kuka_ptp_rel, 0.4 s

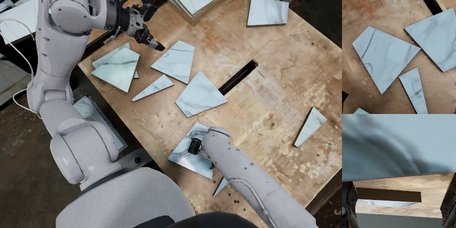R joints -149 98 141 -94 -2 -28 66, 350 -15 9, 20 -29 -93, 82 57 0, 95. L joints 110 -31 -161 -116 -7 -18 -80, 358 450 319, 77 -31 -56, -37 -93 0, 121. Camera 167 119 755, 14 19 -97, 82 -58 0

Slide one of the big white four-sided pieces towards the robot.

R: PTP_REL {A1 -0.86, A2 0.26, A3 -0.42, A4 0.57, A5 -0.66, A6 0.19, A7 -0.28}
R: GRIP(95.0)
